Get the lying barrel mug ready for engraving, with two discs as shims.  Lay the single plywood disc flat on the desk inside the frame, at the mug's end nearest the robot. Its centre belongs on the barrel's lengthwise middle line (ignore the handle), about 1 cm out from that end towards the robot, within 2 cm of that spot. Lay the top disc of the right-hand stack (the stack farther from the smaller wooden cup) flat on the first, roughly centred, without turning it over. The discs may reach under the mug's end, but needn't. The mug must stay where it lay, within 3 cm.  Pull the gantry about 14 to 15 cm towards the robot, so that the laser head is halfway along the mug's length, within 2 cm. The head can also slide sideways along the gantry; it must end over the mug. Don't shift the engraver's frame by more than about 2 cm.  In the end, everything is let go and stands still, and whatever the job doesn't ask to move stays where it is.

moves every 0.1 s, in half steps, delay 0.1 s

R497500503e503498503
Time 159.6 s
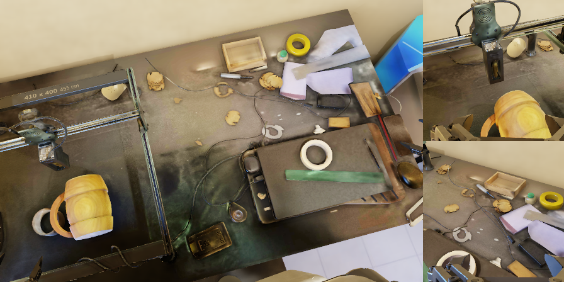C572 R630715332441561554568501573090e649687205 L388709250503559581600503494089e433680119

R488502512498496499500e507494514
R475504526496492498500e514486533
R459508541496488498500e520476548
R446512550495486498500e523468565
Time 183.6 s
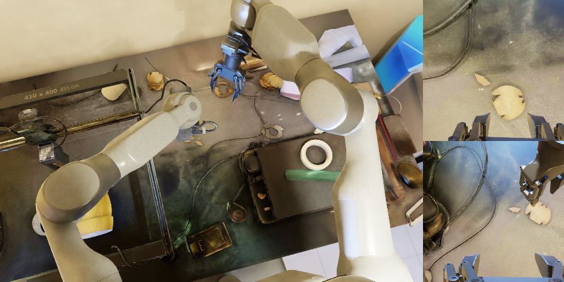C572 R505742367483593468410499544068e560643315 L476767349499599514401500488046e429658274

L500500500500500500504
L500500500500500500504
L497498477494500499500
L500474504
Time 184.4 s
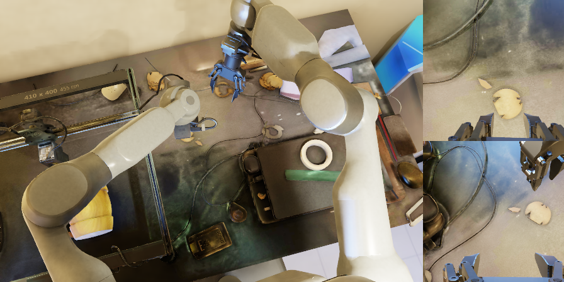C572 R505742367483593468410499544068e560643315 L476759347499599512401501489038e426652272

L495554522505474502538
L493564521504472502526
L494552519504476502508
L492540518504480502500e511546505
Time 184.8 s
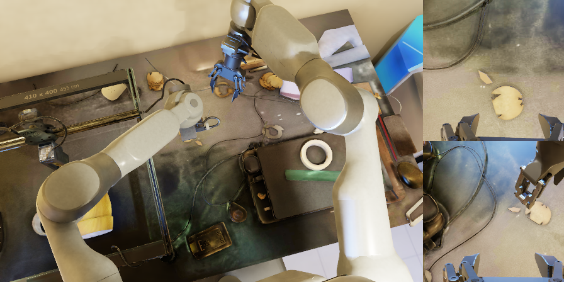C572 R505742367483593468410499544068e560643315 L475769350497599514404501473075e429658274

L496522509502490501500e502534501
L499518508502492501500
L497516512502490501500
L498518510502490501500
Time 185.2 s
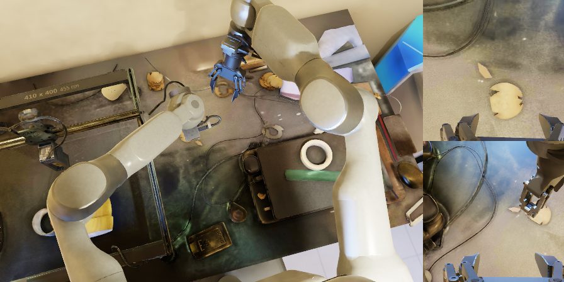C572 R505742367483593468410499544068e560643315 L474775352494599516406500465075e431665275

L497516507502492501500
L498512505502494501500
L498510505500494500500
L498508505500494500500
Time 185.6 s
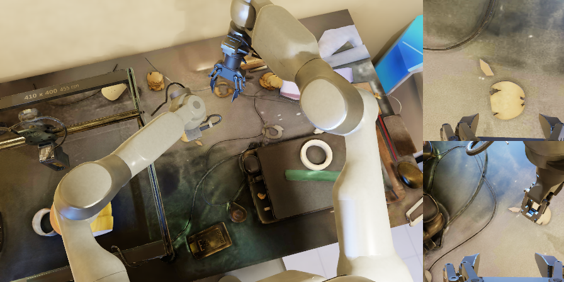C572 R505742367483593468410499544068e560643315 L474778354493598516408500460075e433667276

L498508505
L498508504502496501500e501516498
L500508504502494501500e501516498
L502506501
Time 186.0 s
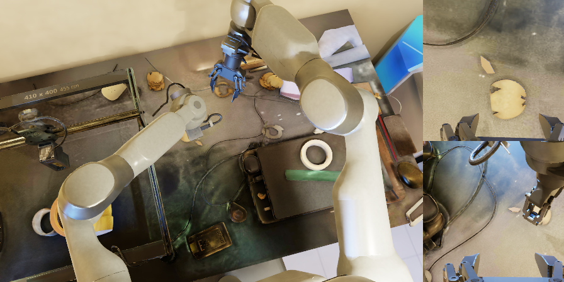C572 R505742367483593468410499544068e560643315 L474779355492598517410500457075e434669276

L499500502
hold
hold
L500502500500500500494
L501506498500500500494
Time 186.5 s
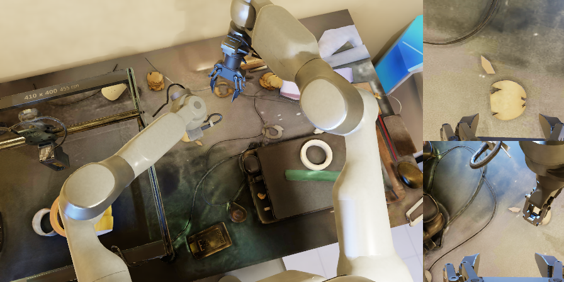C572 R505742367483593468410499544068e560643315 L474780355492598517410500456074e434670276

L501510498500500500488
L501510498500500500490
L501510498500500500494
L501510498
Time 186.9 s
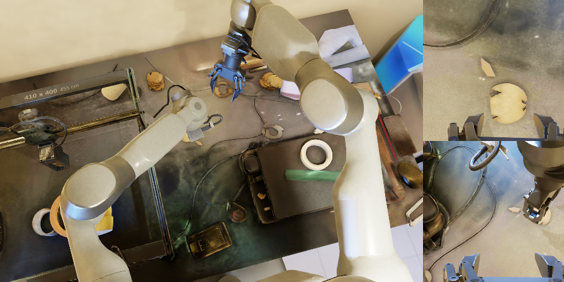C572 R505742367483593468410499544068e560643315 L474781354492598517410500456062e434671276

L502512496
L502512496
L502510496
L501510498
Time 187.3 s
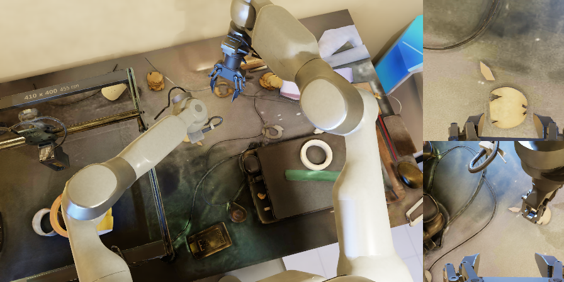C572 R505742367483593468410499544068e560643315 L474783353492598516410500455062e434672276

L501510498
L502512496
L501510498
L501508498
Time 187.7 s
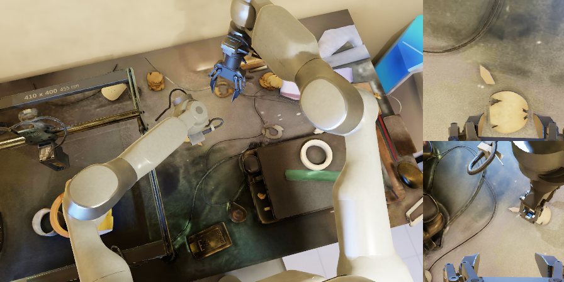C572 R505742367483593468410499544068e560643315 L475785353492598516410500456062e434673276

L500504500
L500504500
L499506502
L499506502
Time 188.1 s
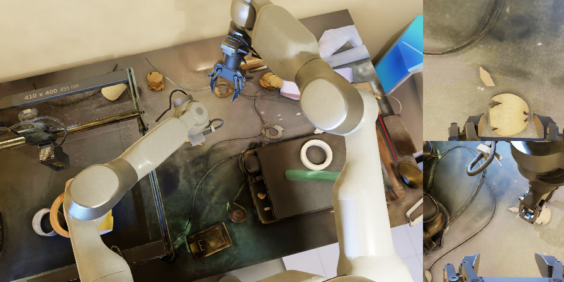C572 R505742367483593468410499544068e560643315 L475786353492598517410500456062e435674276

L498506499
L500504500
L500506500
L499506502
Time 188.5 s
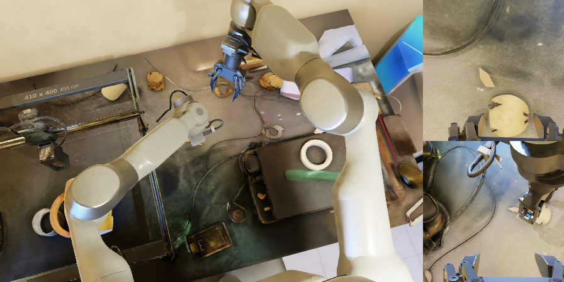C572 R505742367483593468410499544068e560643315 L475787353492598517410500456062e435674276

L498506499
L498506499
L498506499
L499508497
L499510497
L499510497
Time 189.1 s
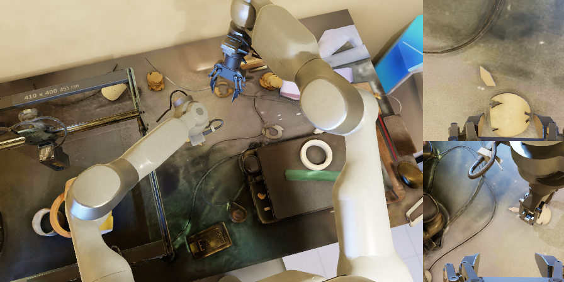C572 R505742367483593468410499544068e560643315 L475787353492598517410501455062e435674276

L500500500
hold
hold
hold
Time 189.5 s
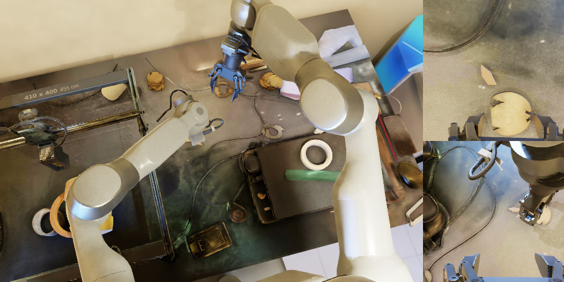C572 R505742367483593468410499544068e560643315 L475787354492598517410501456062e436675276

L500502500500500500494
L500502500500500500494
L498502499500500500488
L498502499500500500488
L498502499500500500488
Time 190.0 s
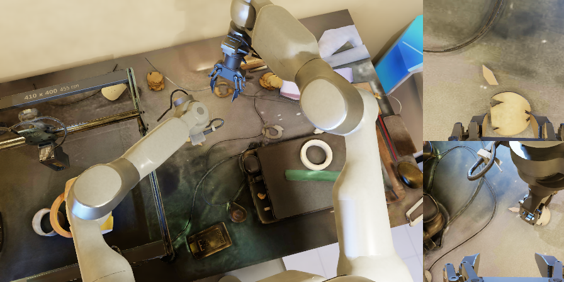C572 R505742367483593468410499544068e560643315 L475787354492598517410501456051e436674276

L497502497500500500488
L497502497500500500489
L496502498500500500494
L498502499500500500494
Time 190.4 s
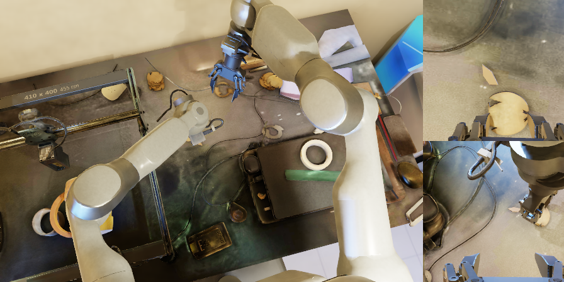C572 R505742367483593468410499544068e560643315 L475787354493598517410501456047e435674276

L498502499500500500494
L496502498500500500504
L496460494
L494418489
L495398482498500499500
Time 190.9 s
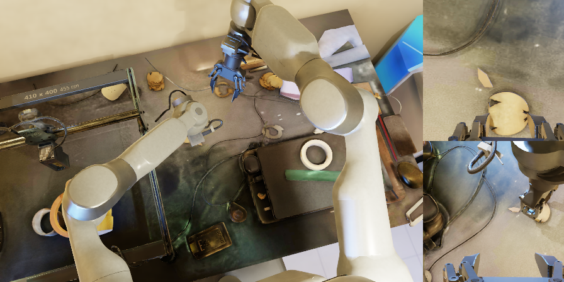C572 R505742367483593468410499544068e560643315 L474786352492598516410500455047e434673276

L496404470495502496500
L493410462494502495500
L491408461492502494500
L494408464494502495500
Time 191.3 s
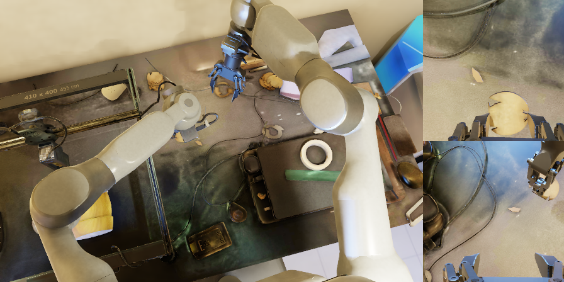C572 R505742367483593468410499544068e560643315 L471764345495599511411500455047e424660271

L492408465494502495500
L493410462494502495500
L490408465494500495500
L491408463493502497500
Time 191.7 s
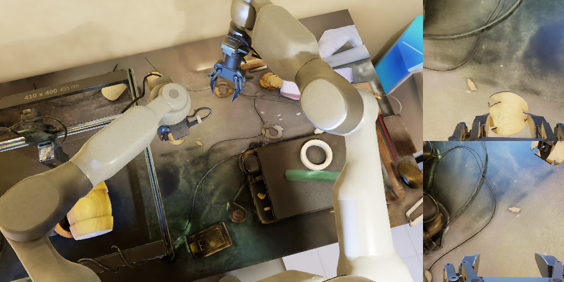C572 R505742367483593468410499544068e560643315 L469746337498600505411501455047e417650266

L490408465493502497500e486422472
L497444481e497442483
L494480499
L499504497
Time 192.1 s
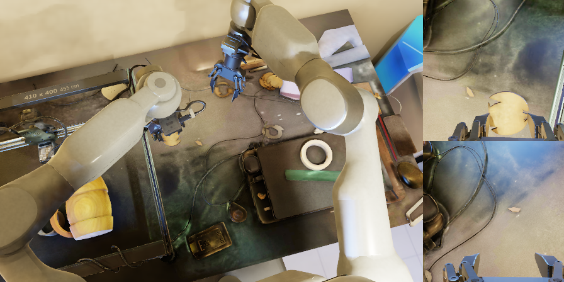C572 R505742367483593468410499544068e560643315 L468732332500600501410501456047e414640262

hold
hold
hold
L497500501e497496497
L487504499503502503500e497488492
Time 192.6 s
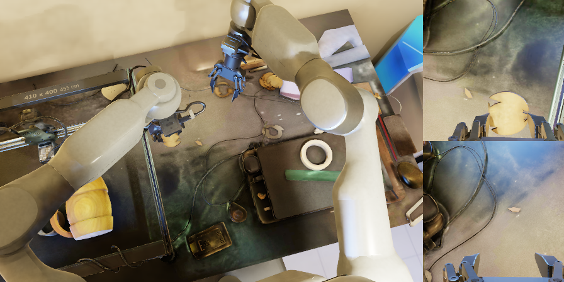C572 R505742367483593468410499544068e560643315 L467733331500600501410501456047e414639261

L472510494506502507500e495474487
L457514487507504510500e496460480
L441518480505506513500e496452476
L427520471504506515500e496444470
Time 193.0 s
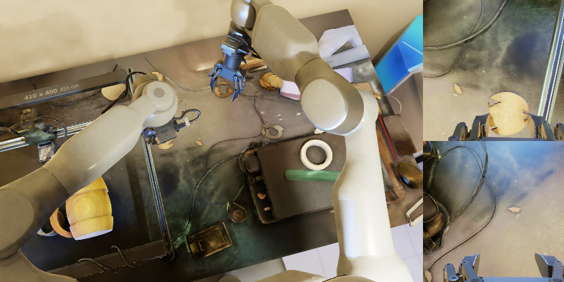C572 R505742367483593468410499544068e560643315 L461735330495600504409498458047e414634259

L412522462504504515500e495438463
L400522448502504514500e496432456
L394520434501504512500e497430448
L388518418500502511500e500430443
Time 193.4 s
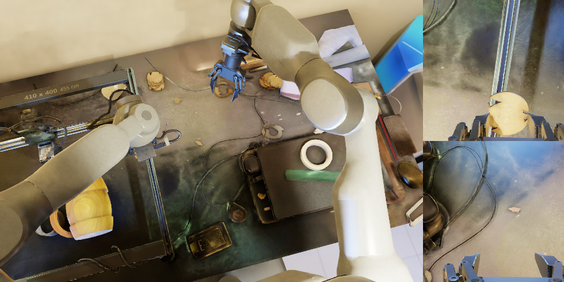C572 R505742367483593468410499544068e560643315 L446740324487599508409491460047e413623253

L387516405497498507500e501432439
L394514390494496504500e503436435
L402510381494494499500e504440434
L420508371494490495500e505444430
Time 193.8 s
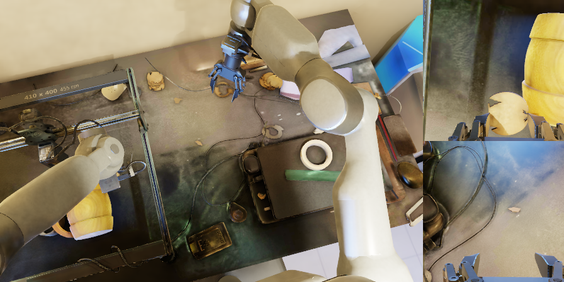C572 R505742367483593468410499544068e560643315 L421743303483598506409487460047e413608239

L436506370494488493500e505450430
L457506373496488489500e506458433
L473504380497488488500e507464437
L488502391497486488500e507470442
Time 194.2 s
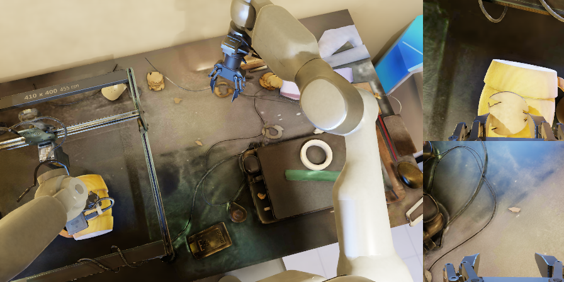C572 R505742367483593468410499544068e560643315 L409745278490599502412492453047e414598225

L499502410499488487500e505476450
L506500428499490487500e504482458
L509500447500492491500e503488469
L507500470500496496500e502494481
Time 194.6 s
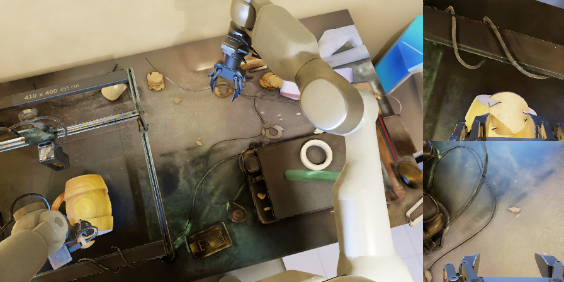C572 R505742367483593468410499544068e560643315 L409745262498600501415499447047e415594216

L505500489e501498492
hold
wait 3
L502528495500510500500
L504558491500520500500
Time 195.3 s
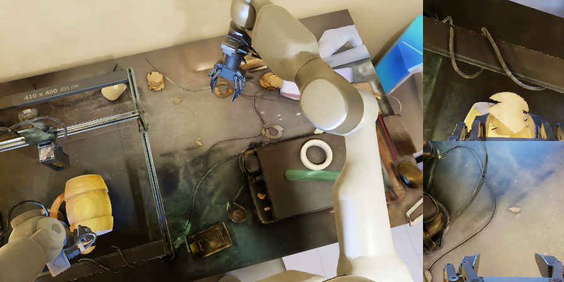C572 R505742367483593468410499544068e560643315 L409746258500600501415500447047e414594215

L507574484499522497500
L507550490501514498500
L502550496500512500500
L499562502502516501500
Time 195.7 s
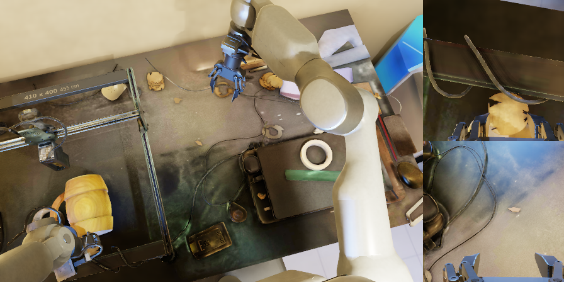C572 R505742367483593468410499544068e560643315 L410758256500600501409501459047e408602220

L502574496502516501500
L501550498502510501500
L499550502502506501500
L495558511505506502500
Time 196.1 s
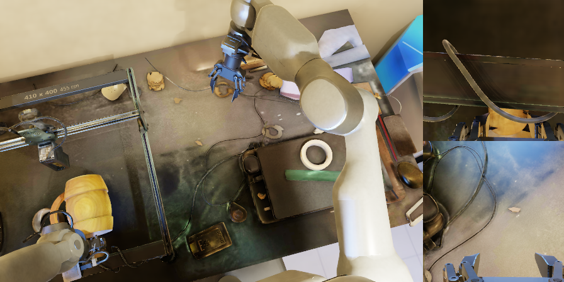C572 R505742367483593468410499544068e560643315 L411770256500600503405501468047e403612227

L497562503505504502500
L497550503505504502500
L496528500
L496522505502500501500
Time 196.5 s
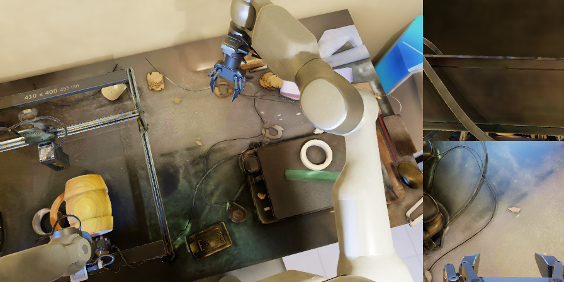C572 R505742367483593468410499544068e560643315 L411781257499600507404501471047e399621232

L494524508505500502500
L496526505
L497522501504498502500
L493512510505500502500
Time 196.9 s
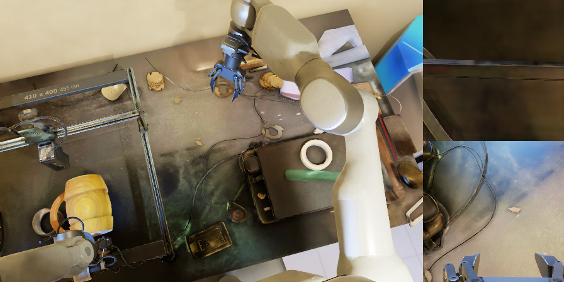C572 R505742367483593468410499544068e560643315 L410785258498600509404501471047e397625233

L493506510505500502500
L494502513507500503500
L494502508505500502500
L497502507504500502500
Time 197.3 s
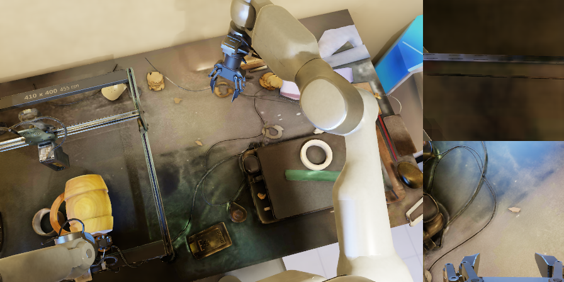C572 R505742367483593468410499544068e560643315 L409786260497599514404501471047e396627233

L496502509505500502500
L497502507
hold
hold
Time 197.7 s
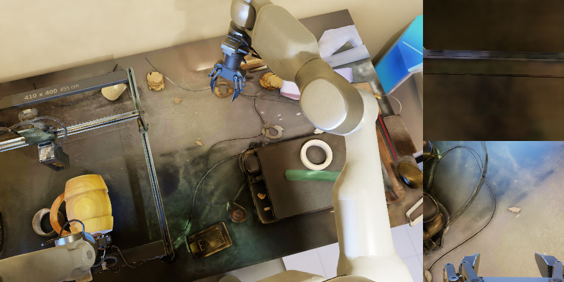C572 R505742367483593468410499544068e560643315 L409786261496599517404501471047e396628233

hold
hold
L500500500500500500521
L500500500500500500521
L500500500500500500515
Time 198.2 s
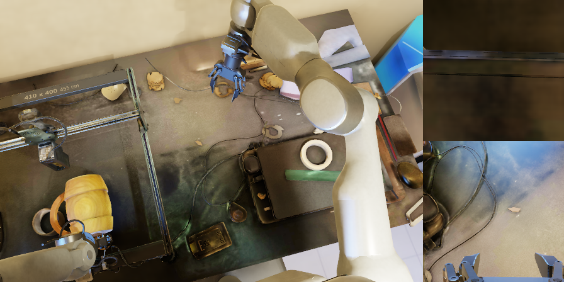C572 R505742367483593468410499544068e560643315 L409787261496599517404501471058e396628233

hold
hold
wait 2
L502458490495500498500
L505416478486500496500
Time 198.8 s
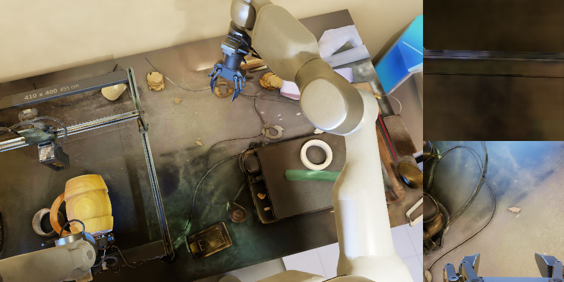C572 R505742367483593468410499544068e560643315 L409785260496599515404501471067e397626232

L506390487488494497500
L505386489493488497500
L502386495493480497500
L501386498493474497500
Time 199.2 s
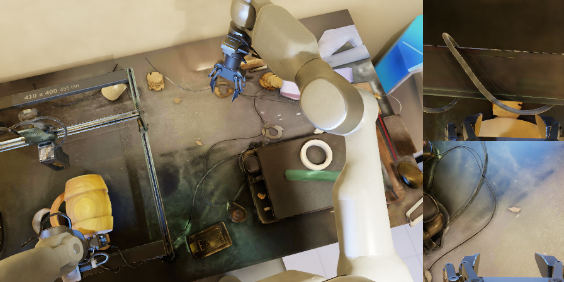C572 R505742367483593468410499544068e560643315 L410764257499600506407501464067e405607222

L495384511495472498500
L492386512495468498500
L490432513497482501500
L489478510
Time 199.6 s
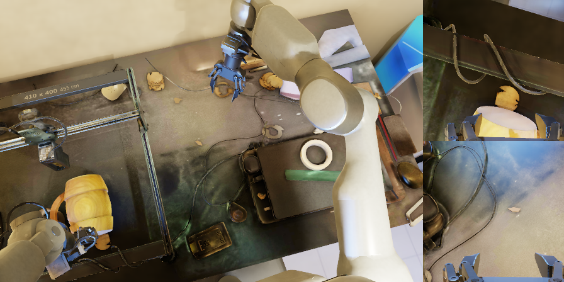C572 R505742367483593468410499544068e560643315 L410742258501600501416501446067e416592212

hold
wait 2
R501502503500504500500e500502500
R502510510498516499500e502508501
R506522520496530498500e505514502
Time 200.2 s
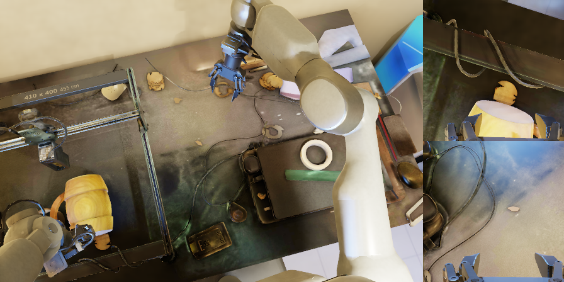C572 R505742368482593468411499546068e560644315 L410741258500600501416501445067e418590211

R514536533496544498500e511520505
R528548545497556497500e515522505
R546556558496564494500e517526506
R563562570498570490500e517530506
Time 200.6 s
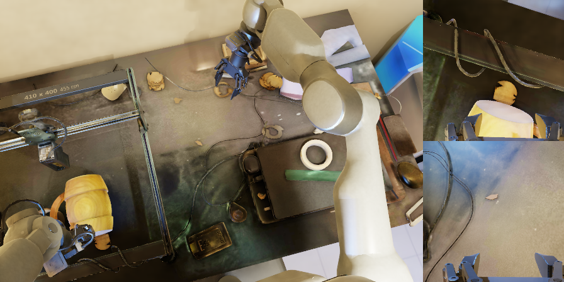C572 R507749376473593474433501574068e562647316 L410741258500600501416500445067e418590211

R582570577500574485500e522530505
R601572577501574483500e523530504
R617570571502572481500e523530504
R632566562504568477500e523528504
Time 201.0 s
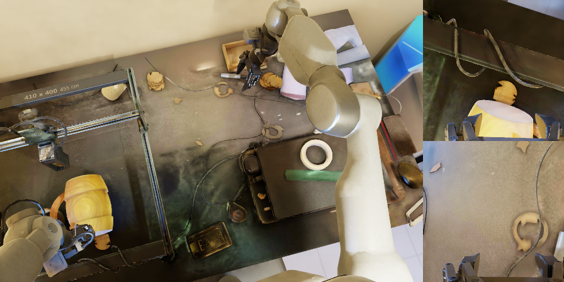C572 R524762392472595490482505598068e565653317 L410741258500600501416500445067e418590211

R632558549504562476500e521524503
R627548535502552477500e517524501
R608538523500542480500e513526501
R587528515502532486500e511518500
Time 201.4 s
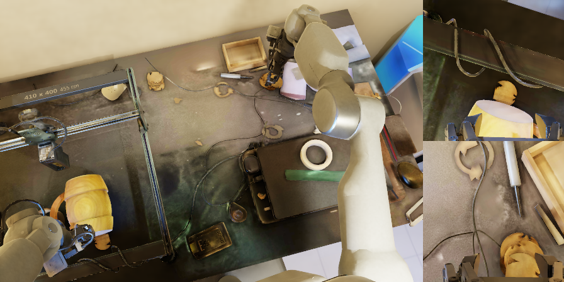C572 R547772401484599501522503597068e569657317 L410741258500600501416500445067e418590211

R550516505501518492500e506506501
R522508499500506496500e502504501
R504502500
hold
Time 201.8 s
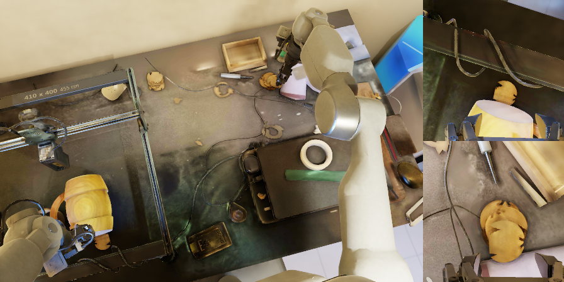C572 R559776404492600504537500593068e571660317 L410741258500600501416500445067e418590211

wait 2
R497516501500500500494
R495528502500500500494
R494532499498500499494
R491526500
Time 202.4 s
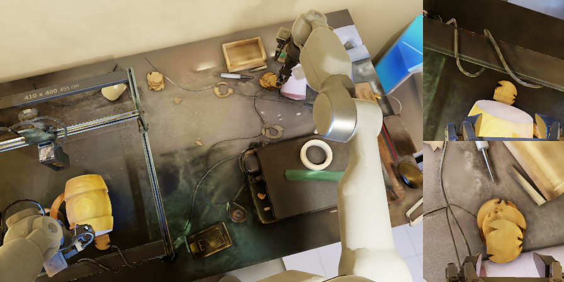C572 R560779404492600504537499593063e570663317 L410741258500600501416500445067e418590211

R492520503
R493516501
R494510499
R494510499
